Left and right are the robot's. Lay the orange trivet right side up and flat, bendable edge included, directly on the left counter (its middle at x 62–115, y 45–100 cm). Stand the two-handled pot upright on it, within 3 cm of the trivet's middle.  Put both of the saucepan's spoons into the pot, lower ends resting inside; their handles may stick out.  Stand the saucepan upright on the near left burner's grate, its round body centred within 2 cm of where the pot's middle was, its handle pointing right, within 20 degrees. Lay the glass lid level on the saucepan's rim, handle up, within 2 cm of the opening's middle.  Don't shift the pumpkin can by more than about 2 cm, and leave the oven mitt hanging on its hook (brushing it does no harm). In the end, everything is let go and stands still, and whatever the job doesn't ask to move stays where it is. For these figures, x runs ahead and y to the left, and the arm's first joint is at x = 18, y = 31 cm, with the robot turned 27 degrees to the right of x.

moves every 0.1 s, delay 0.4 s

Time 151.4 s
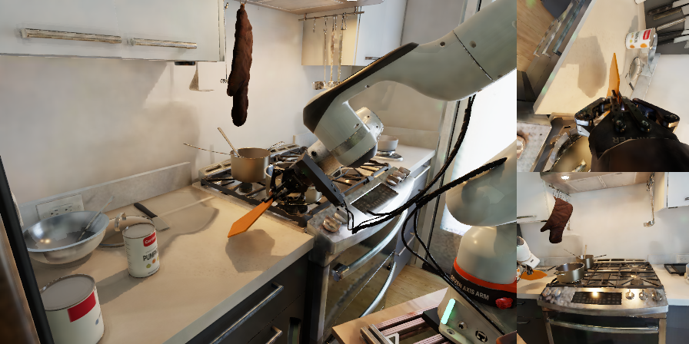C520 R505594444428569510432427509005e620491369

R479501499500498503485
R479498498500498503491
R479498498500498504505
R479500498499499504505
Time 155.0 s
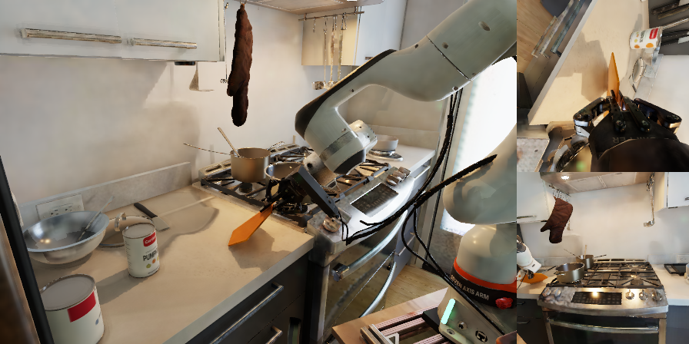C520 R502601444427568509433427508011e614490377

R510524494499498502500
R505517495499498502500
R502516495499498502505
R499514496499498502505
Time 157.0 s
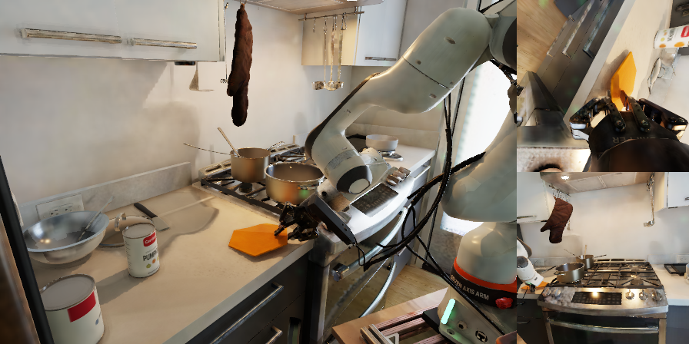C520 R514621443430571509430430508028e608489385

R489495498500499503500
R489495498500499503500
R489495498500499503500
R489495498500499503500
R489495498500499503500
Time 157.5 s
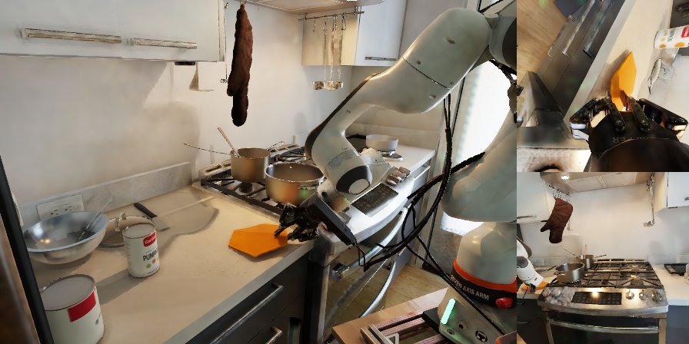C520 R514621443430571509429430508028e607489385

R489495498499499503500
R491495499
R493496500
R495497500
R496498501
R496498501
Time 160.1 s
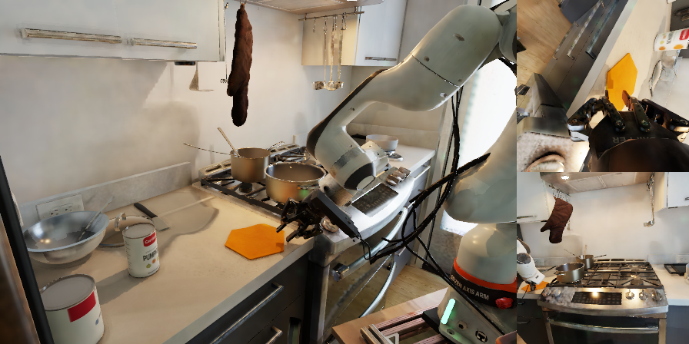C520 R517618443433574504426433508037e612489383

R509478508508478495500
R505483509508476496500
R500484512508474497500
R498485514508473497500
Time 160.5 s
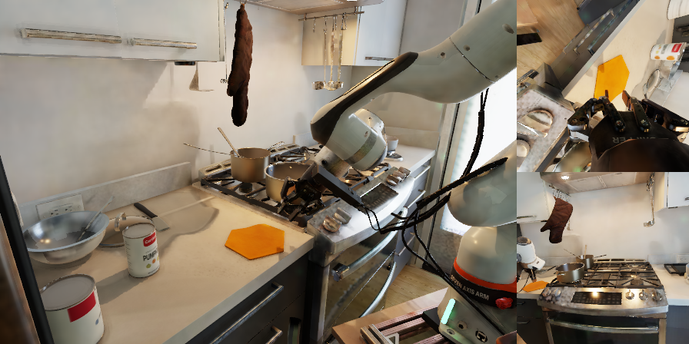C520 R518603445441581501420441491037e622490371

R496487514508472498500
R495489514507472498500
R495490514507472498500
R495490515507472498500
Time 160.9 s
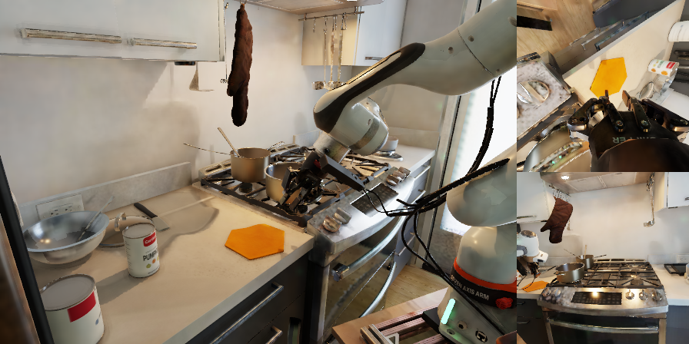C520 R519597447444583495423446467037e623490371

R496490516508472498500
R497491517508472498500
R499492517508472497500
R501492517507472497500
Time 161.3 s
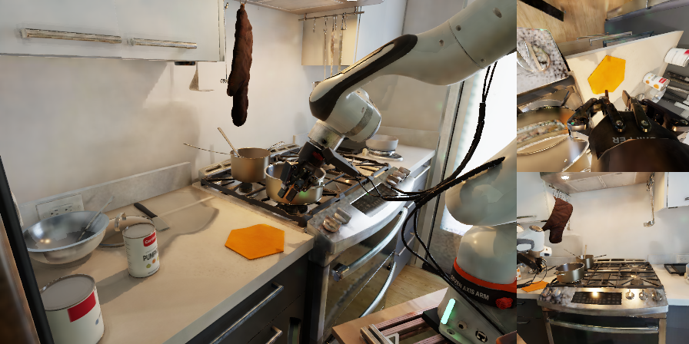C520 R517593451448584487435451442037e621489376

R502492518507472497500
R504492519507472497500
R506493520508472497500
R508494521508472497500
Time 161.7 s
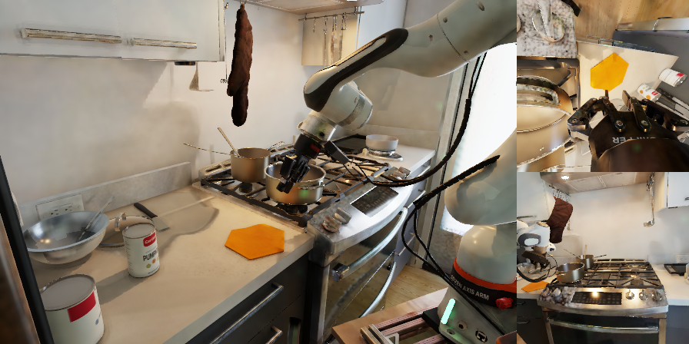C520 R516589456453586481453458423037e619487384

R510494522508472497500
R512494523508472497500
R514494524508472497500
R516495524508472497500
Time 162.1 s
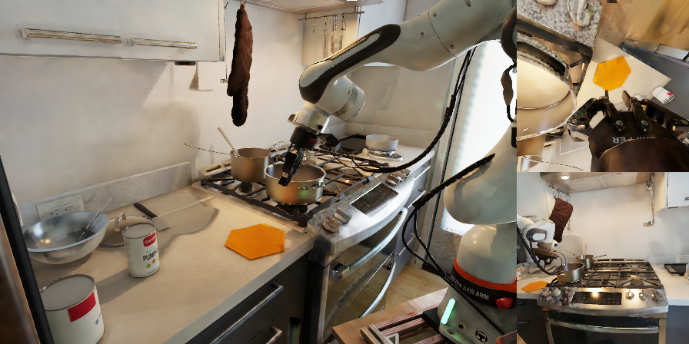C520 R517587461460589477476466409037e618487391

R517495525508472497500
R519495526508472496504
R521496527509472496505
R523496528509472496500
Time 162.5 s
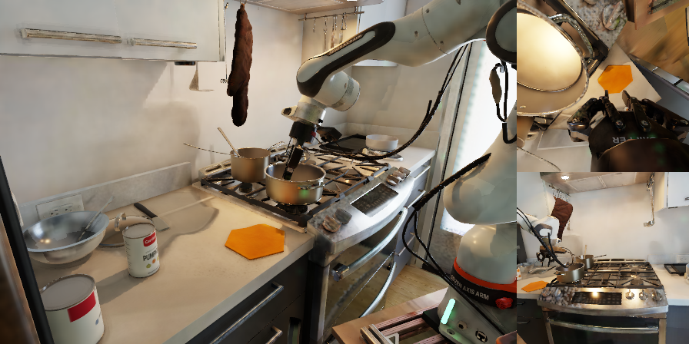C520 R521584468468592475501474403037e617486397

R525496529509473496500
R527497530509473496500
R529497531509473496500
R530497531509472496500
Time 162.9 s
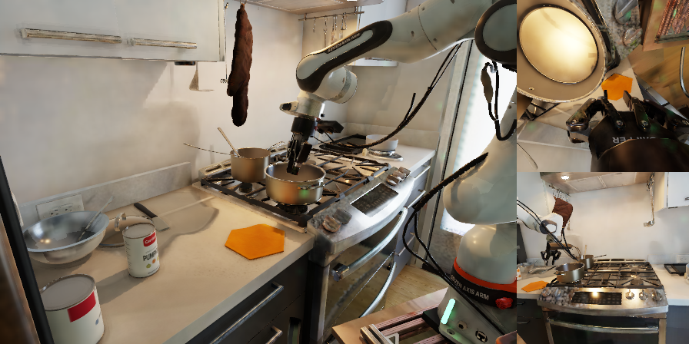C520 R526582475477594476527483405041e616487402

R531498531509472496500
R531498532509472496500
R531498532509473496500
R531497532509473495500
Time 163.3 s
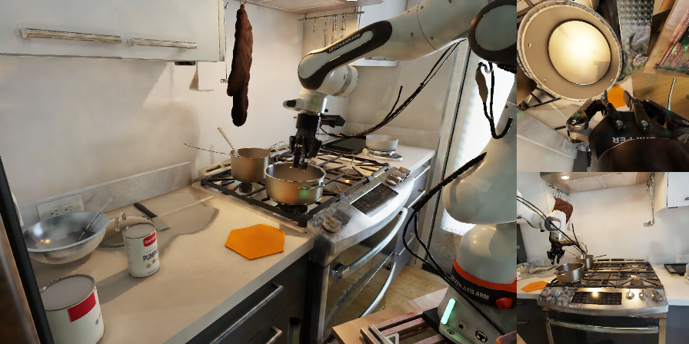C520 R534581483485597480551491415041e617487405

R530497530509474495500
R522498522507480496500
R519499519506482497500
R517499518506484497500
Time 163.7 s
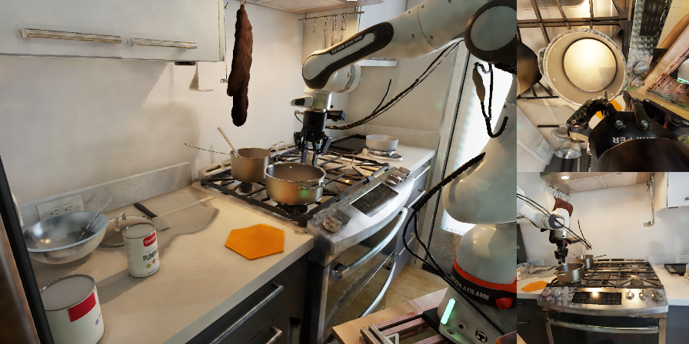C520 R542580493492599486572497431041e617487406

R517499518506485497500
R515499518506487498500
R510499513505491498500
R508500512505493499500
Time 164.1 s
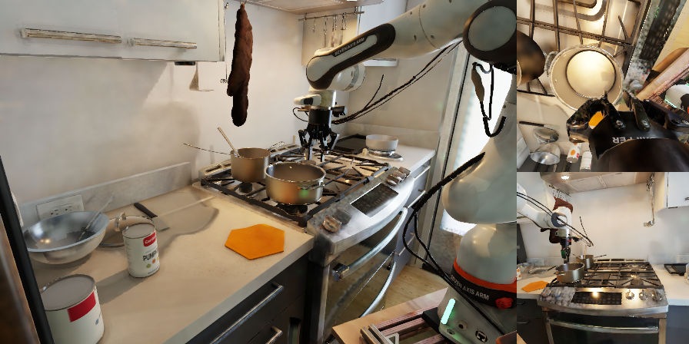C520 R549579499496600491585499447041e618487407

R507500511505493499500
R508500511505493499500
R510500511505493498500
R510500511505493498500
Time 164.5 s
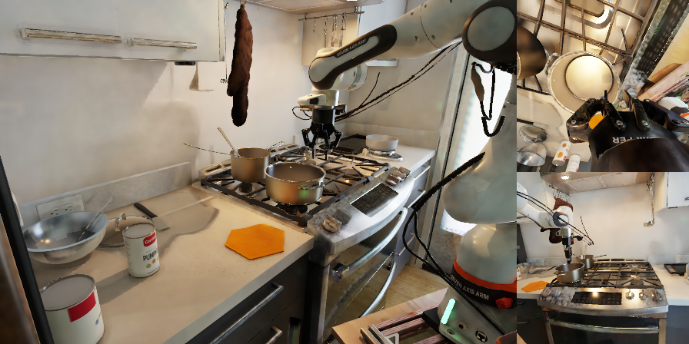C520 R553579503498600494591499458041e618487407

R509500510505494498500
R507500508504495499500
R505500506504497499500
R504500505504498499500
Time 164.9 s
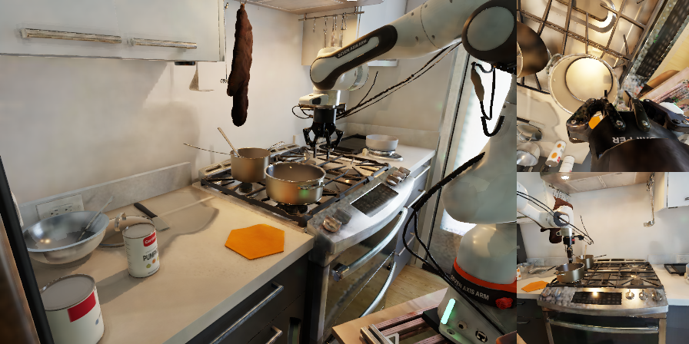C520 R555579505499600496593500463041e618487407

R504501504503499499500
R504501503503499498500
R504501503503499498500
R504501503503499498500
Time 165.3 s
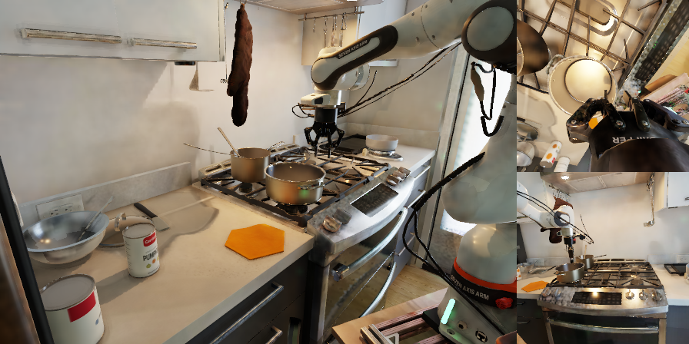C520 R556578506499600497594500467041e618487407

R503501502503499499500
R503501502503499499500
R502501501
R502501501
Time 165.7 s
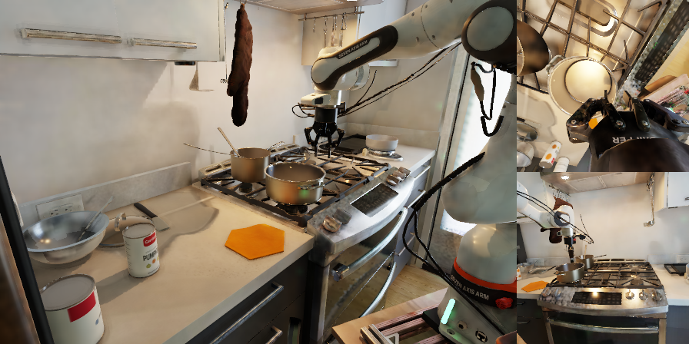C520 R556578507499600498595500468041e618487407

R502501501
R502501500
R502501500
R502501500
R502501500
R502501500
R502501500
R502501498
R501501498
R501501498
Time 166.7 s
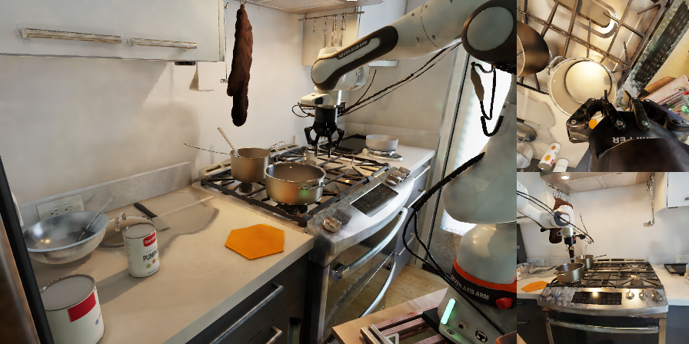C520 R556578507500600499595500468041e618487407

R500501498
R500501498
hold
hold
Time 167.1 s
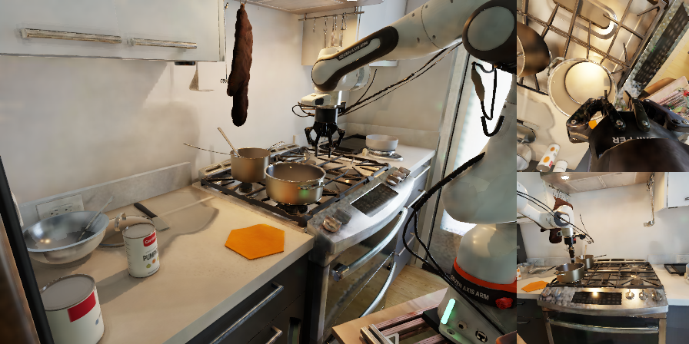C520 R557578508500600500595500468041e618487407

R501509491
R502517484
R503530479
R504538476500499500500
R503534479
R502534484
R501533490
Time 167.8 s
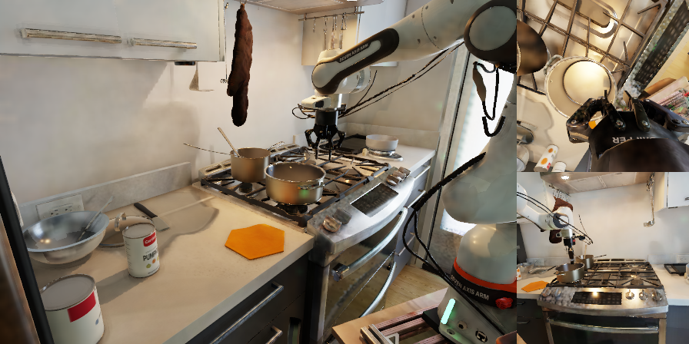C520 R557581506501600500595500469041e618487406

R499533494
R498534496
R496525498499501501460
R495516500499501501460
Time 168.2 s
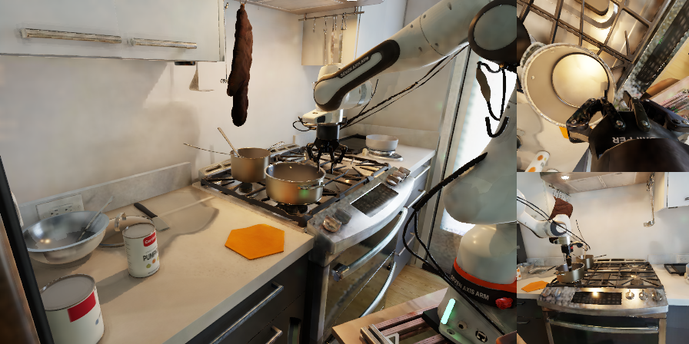C520 R558592501501600501596499471041e619486404

R495508501499501501461
R495503502499501500472
R495502501499501500482
R497502501499501500491
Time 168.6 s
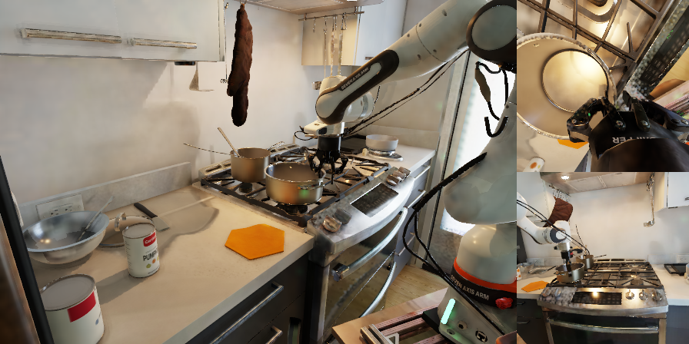C520 R559601499501600501596500471034e618487405

R497502501499501500491
R497502501499501500491
R497502501
R497502501
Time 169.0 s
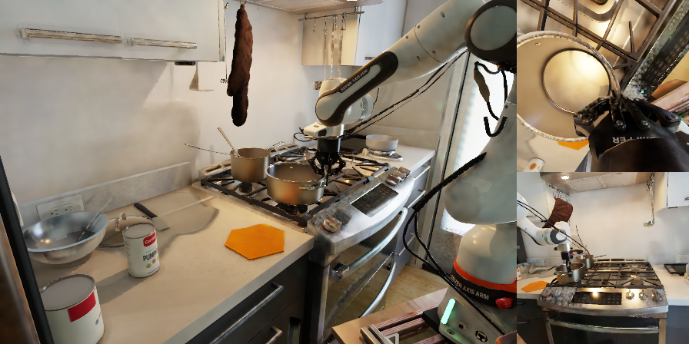C520 R559601499500600501596500471009e618487406

R497502501
R497502501
R497502501
R497502501
R497502501
R497502501
R497502501
R497502501
R497490501499501503491
R497479500500501505491
R497464500501501508491
R497449500503501511491
R499439501504500513491
R501434499505499513491
R502445497505498510491
R498456497505498508491
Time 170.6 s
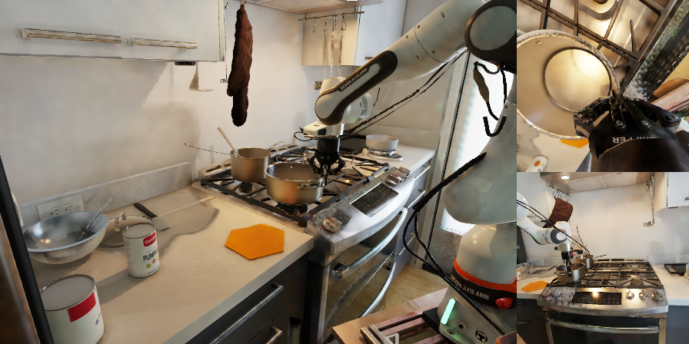C520 R557600500497600500595503469009e618487406

R496466496504498506491
R496472496503498505491
R497475496503498505491
R497474498504498505491
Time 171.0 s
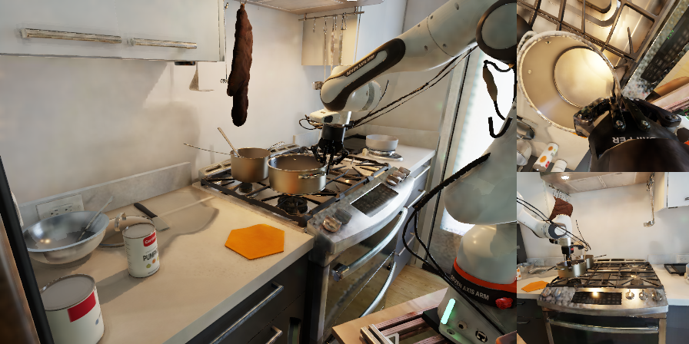C520 R558591501490599502594510468009e621486401

R497474499504498505491
R497474499504498505491
R489474486504501505491
R481475473504504505491
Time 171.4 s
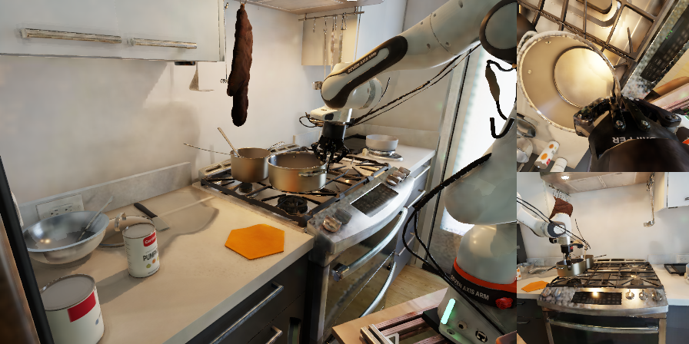C520 R558590500490599502594510468009e621486399

R481475473504504505491
R477474466505506505491
R476473463505507505491
R475473460506509505491
R481474470506507505491
R481474469506508505491
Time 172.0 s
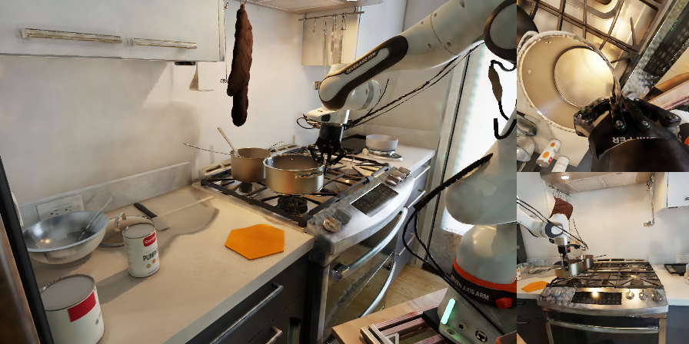C520 R554590495490599501594510467009e621486397

R480475469506509505491
R476476465506510505491
R481476473507508505491
R479476472507508505491
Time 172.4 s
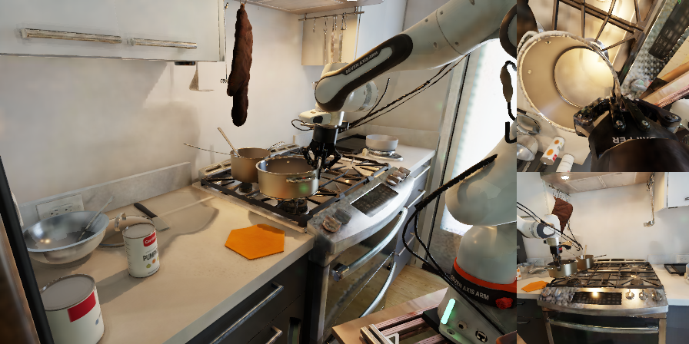C520 R547590484490600501592509461009e622486392

R479476471507508505491
R475476467507510506491
R480476476507507506491
R479476474507508506491
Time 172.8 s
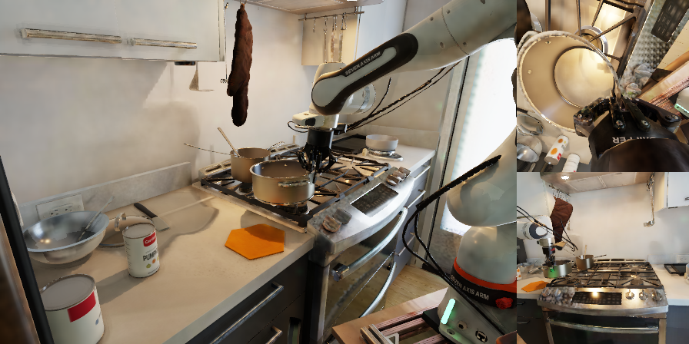C520 R542590474491600501589508455009e622487387

R478476473507508506491
R475477468507510506491
R480477476507507506491
R479477475507508506491
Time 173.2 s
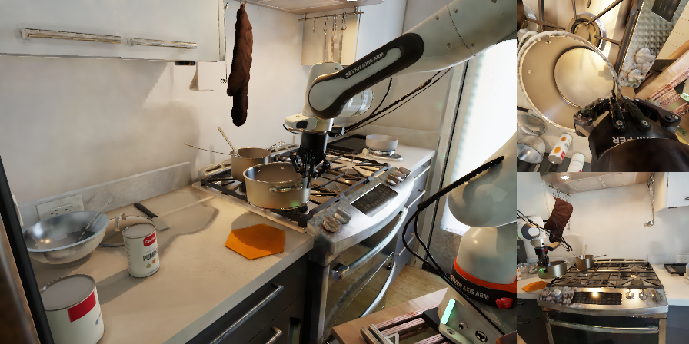C520 R535590464492600502586508449009e623487383

R478477474507508506491
R474477470507510506491
R479477478507507506491
R476476476507507506491
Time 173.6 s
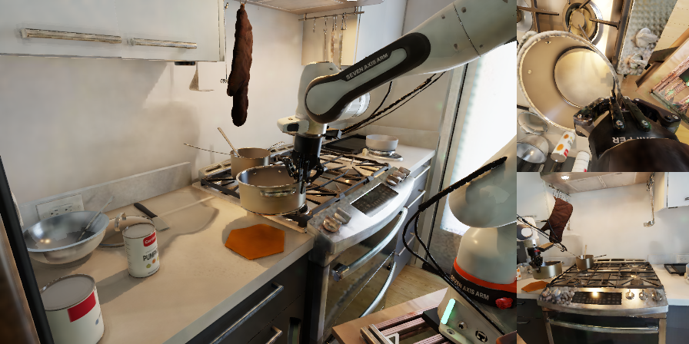C520 R530590454493600503582508443009e623488380

R474475475506508506491
R470475471506510506491
R474475479506507506491
R473479477506507506491
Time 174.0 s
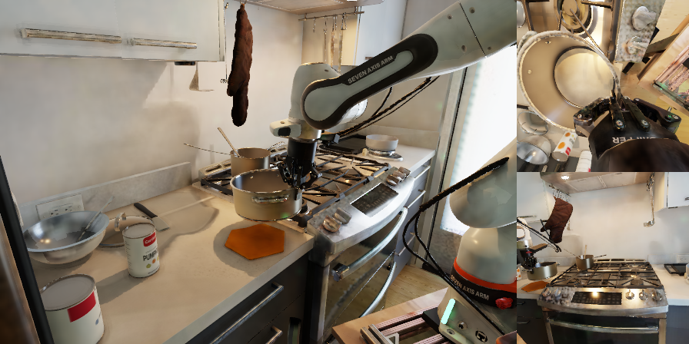C520 R524591444494600504578508438009e624488377

R472484476505508506491
R471487476505508506491
R474496482505506506491
R478501491505504506491
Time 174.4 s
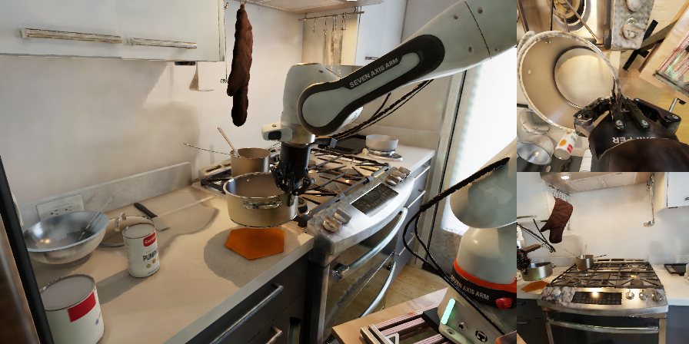C520 R519591435494600506573508433009e623489375

R482503499504503506491
R486504506505503505491
R489498511505503505491
R491496513506502505491
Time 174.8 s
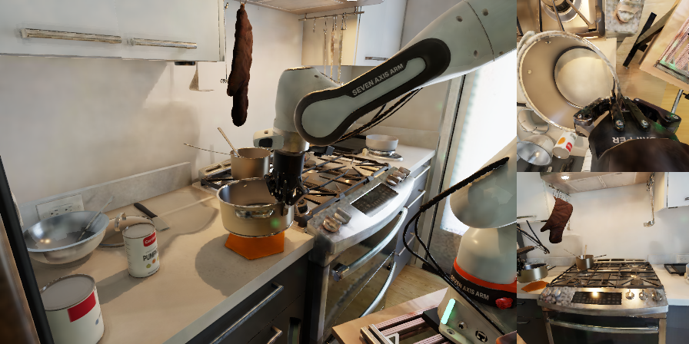C520 R514594426494600507569509429009e622489374

R492493515507501505491
R492493515507501505491
R493493514507501504491
R493493514508501504491
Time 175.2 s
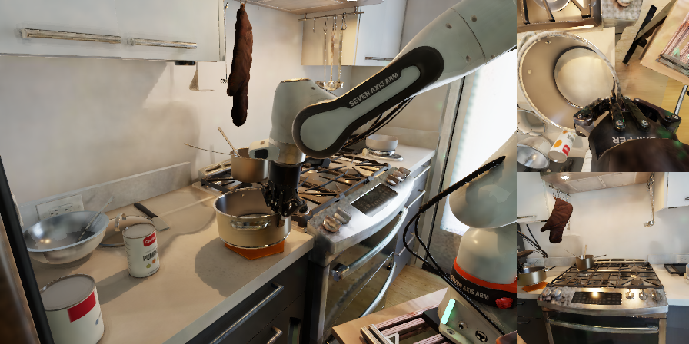C520 R512600423494600505568508427009e619489377

R493493515508501504491
R493492515508501504491
R493489515508500504491
R493487516508500504491
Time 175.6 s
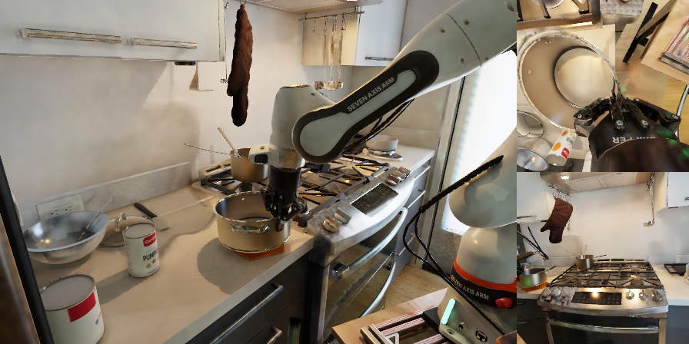C520 R512603422493600505567508427009e618488379

R492484516508500504491
R492483516508501504491
R492483516508501504491
R492483515508501504491
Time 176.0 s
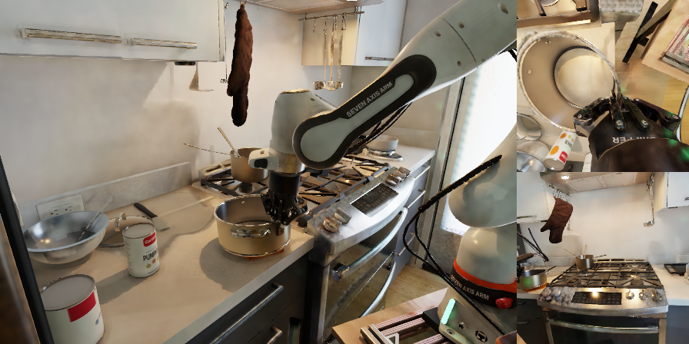C520 R512605422493600505567508426009e617488380

R492483515508500504491
R492483515508500504491
R493485517508500504491
R494487519508500505491
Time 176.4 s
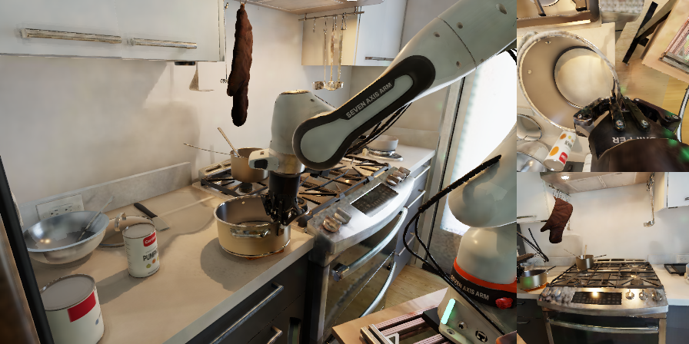C520 R512605422494600505567508426009e617488380

R494488520508500505491
R495490520508500504491
R495491521508500504491
R495490520507500504491
R494491518507500504491
R494492517508500504491
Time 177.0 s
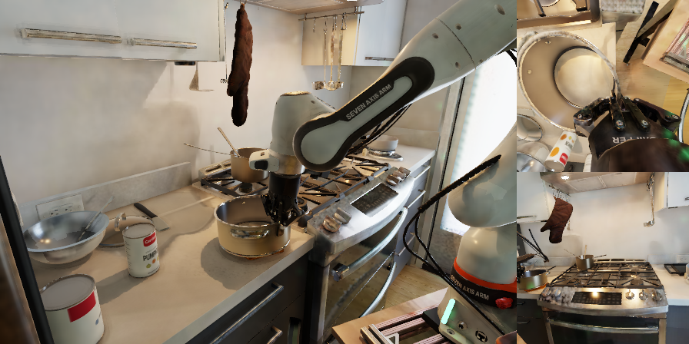C520 R512606423493600505567508426009e617488381

R494493517508500504491
R495495516507500503491
R495497516507500503491
R495498516506500503491
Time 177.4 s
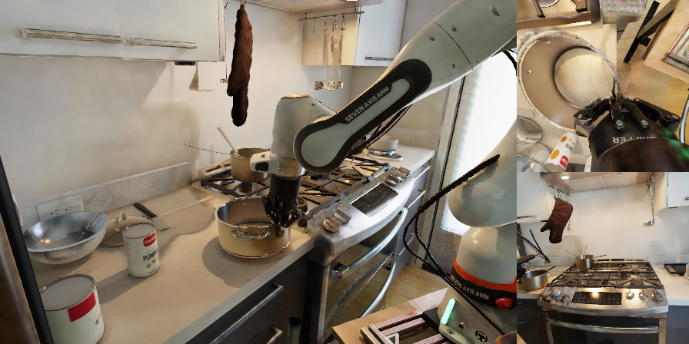C520 R512608424493600505567509426009e616488382

R495500516506500503491
R496502516505500503491
R500500500500500500491
R500500500
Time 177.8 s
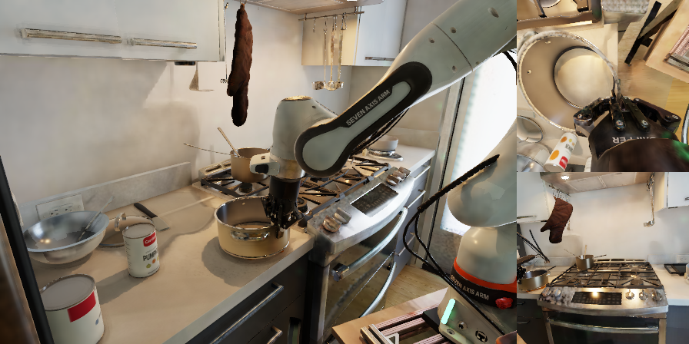C520 R512609424492599507567510426009e616488382

hold
R499498501
R499497501
R499496502
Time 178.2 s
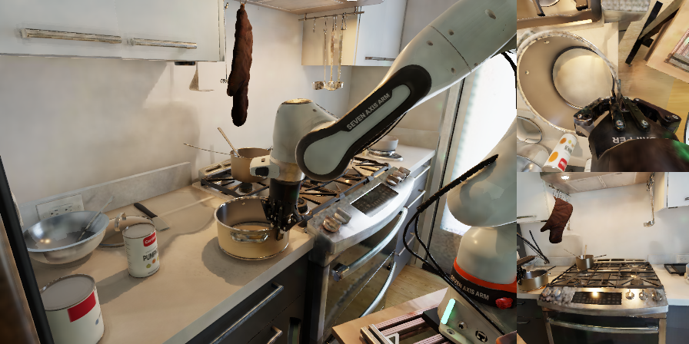C520 R512610424492599507567511426009e615488382

R499496502
R499496502
R499495502501499501514
R499495502501499501512
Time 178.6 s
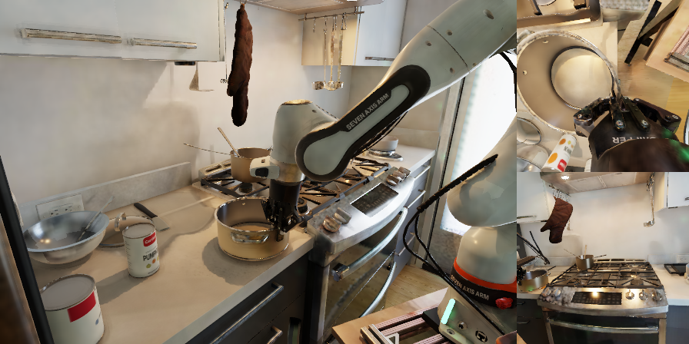C520 R512610424492599507567510426009e615488383

R499493502501499501533
R499492502501499500524
R500481502501499500521
R501470502501499500514
R504450504501499500505
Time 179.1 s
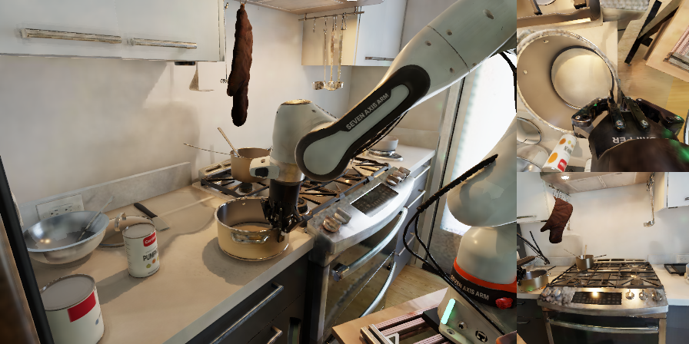C520 R512610424492599507567510426020e615488383

R506434506501499501500
R508438518498498505500
R511448529496497509500
R514462537493496511500
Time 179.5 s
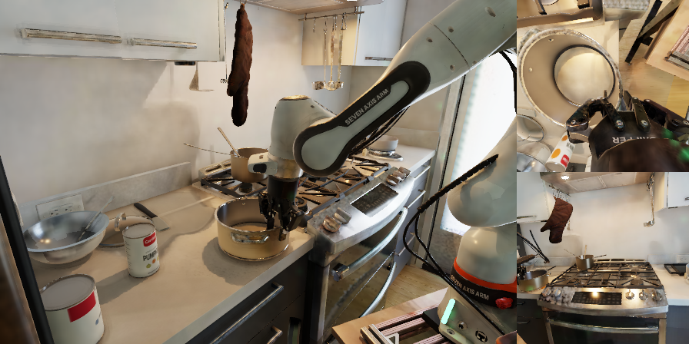C520 R510607424492599506566510426043e616488382

R515475542491495512500
R515483542490494512500
R514487541490494513500
R510492526492495510500
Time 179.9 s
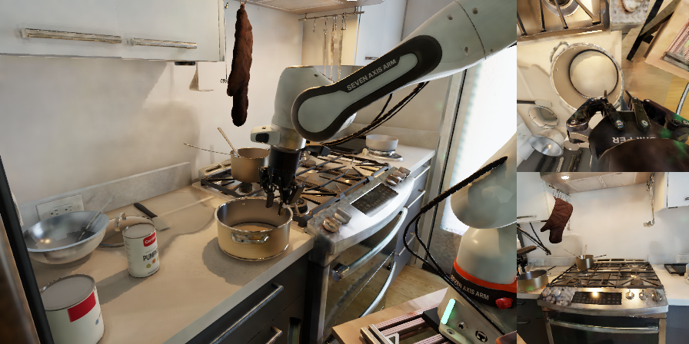C520 R510591430486599504566512426042e622488378

R508492525492495510500
R507491527492494511500
R506487533491494513500
R504488526492495510500
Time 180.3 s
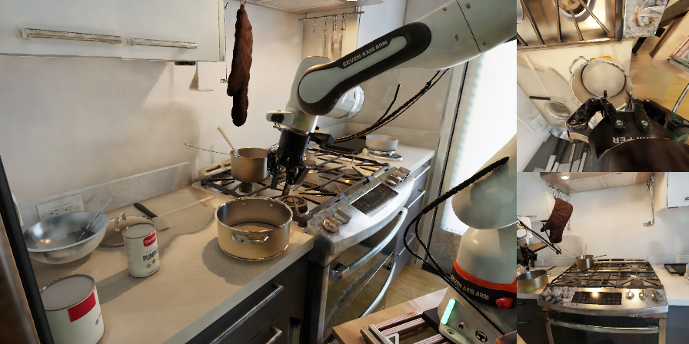C520 R514585445475597494566513426042e624487382

R502487529492495510500
R499486531492495510500
R498484537492495511500
R498486530493496509500
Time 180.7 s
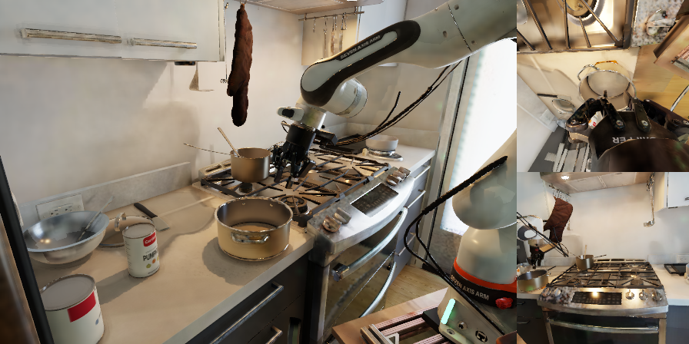C520 R516584455466593487566514427042e624486387

R498487534494497508500
R497487536494497508500
R496486541494497508500
R497487533495497507500
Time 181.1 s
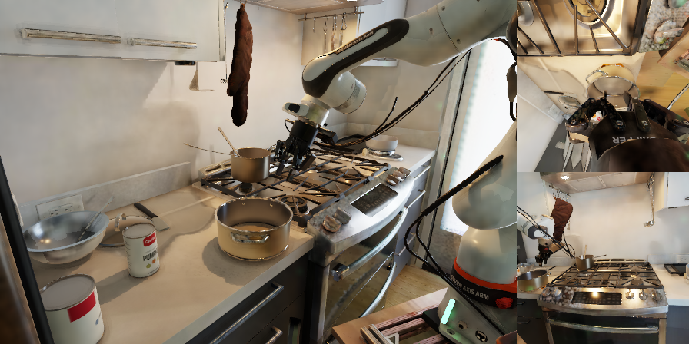C520 R518582465460589480567514427042e622486395

R496487536495498506500
R494487538495498506500
R494486543495499506500
R495487534496498505500
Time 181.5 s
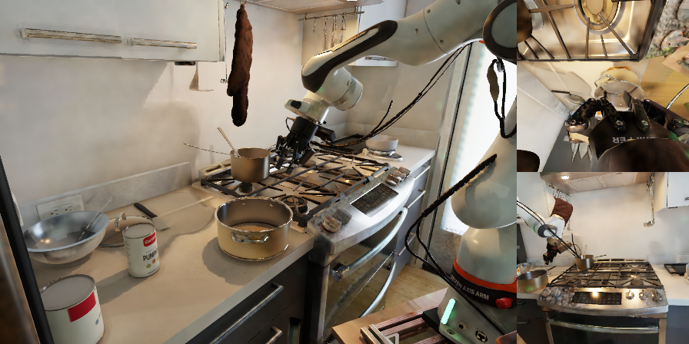C520 R518581475456586475566513426042e620486403

R495489536497499504500
R494489539497499503500
R494488544498499502500
R496489535
